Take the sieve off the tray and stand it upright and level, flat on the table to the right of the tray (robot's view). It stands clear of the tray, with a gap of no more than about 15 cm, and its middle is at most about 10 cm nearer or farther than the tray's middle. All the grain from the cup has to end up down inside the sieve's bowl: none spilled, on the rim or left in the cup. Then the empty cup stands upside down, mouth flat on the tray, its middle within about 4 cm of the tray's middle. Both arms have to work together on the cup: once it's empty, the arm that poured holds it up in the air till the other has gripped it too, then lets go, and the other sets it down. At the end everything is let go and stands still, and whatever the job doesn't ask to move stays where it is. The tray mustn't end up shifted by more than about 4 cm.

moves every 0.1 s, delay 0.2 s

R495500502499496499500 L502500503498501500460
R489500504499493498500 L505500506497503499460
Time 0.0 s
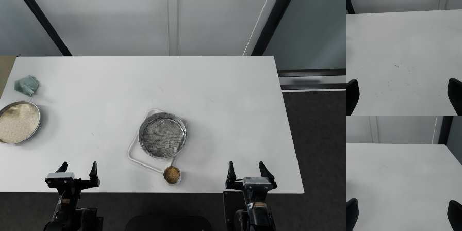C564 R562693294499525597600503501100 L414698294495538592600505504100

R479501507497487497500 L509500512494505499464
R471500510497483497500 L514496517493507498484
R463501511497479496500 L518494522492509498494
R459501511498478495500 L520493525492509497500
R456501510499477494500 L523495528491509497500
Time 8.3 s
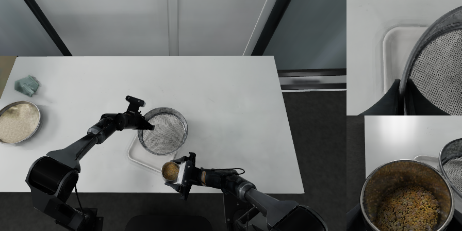C564 R494706287415549519522500597075 L469717344532587538590485458006

L538505503499508501495
L539505502499508501495
L540505502499508501495
L541504502499507501495
L542504502499508501495
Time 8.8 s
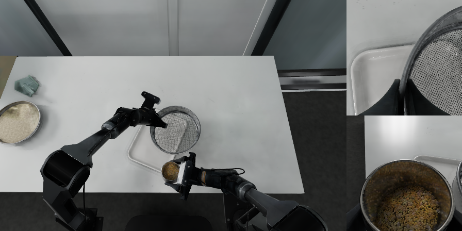C564 R494706287415549519522500597075 L486716347536586535584486448006

L542504502499508501495
L541504502499507501495
L541505502499507501495
L542505502499507502495
L541505502499507502495
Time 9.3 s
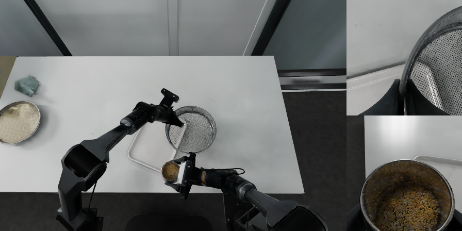C564 R494706287415549519523501597075 L503716349540587531578486439006

L541505501500508502495
L542506500500508501495
L541506500500508501495
L540513497499508501495
L539519494499508502495
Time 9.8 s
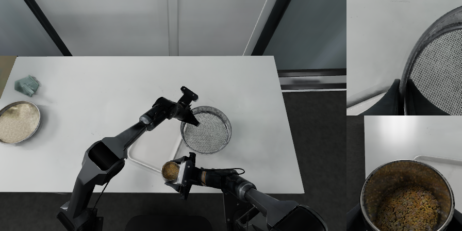C564 R494706287415549519523501597075 L519716350541587527572487431006

L533520493499507502495
L522525493500505502495
L513528494500503501495
L507525498
L504521501
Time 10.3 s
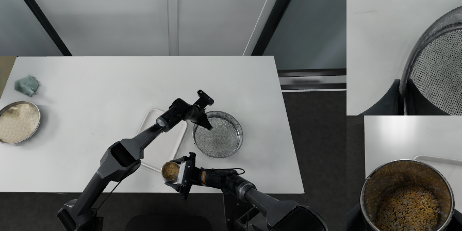C564 R494706287415549519523501597075 L532723348542588523565488425006

L502516501
L501513501
L501509501500501500530
L502507500500501500530
L502507500500500500522
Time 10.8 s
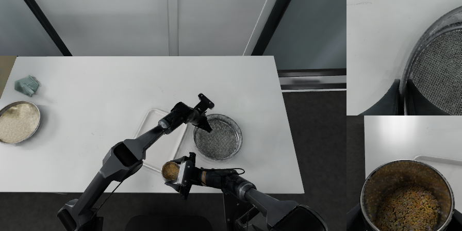C564 R494706287415549520523501597075 L533728348542588523565489425013

L501508499
L500509499
L500508499
L500506499
L496495497
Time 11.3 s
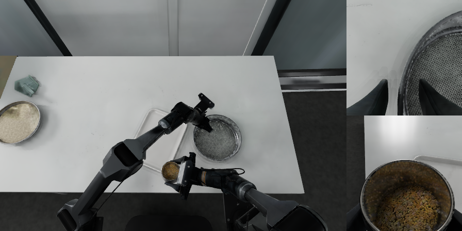C564 R494706287415549520523501597075 L533728348542588523565489425034

L492484495
R505500506502501500490 L488470492498500499500
R510500511504502499490 L485458490498499497500
R512500513506502498490 L484456489496498496500
R517499518509501496490 L482459488492496495540
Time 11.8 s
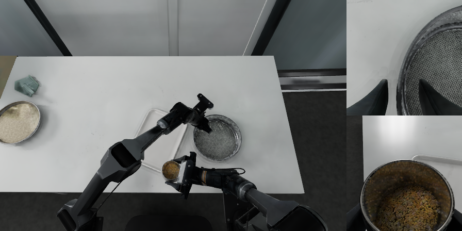C564 R495706288415549522525500597075 L532725346542588523565488425034

R523498523512501495490 L481463486489494493540
R524498525512501495490 L482468485488494493540
R525496526513501495490 L485470485487493492526
R525494527513501495490 L487470485486494492513
R525494527513501494490 L487471484486494491500
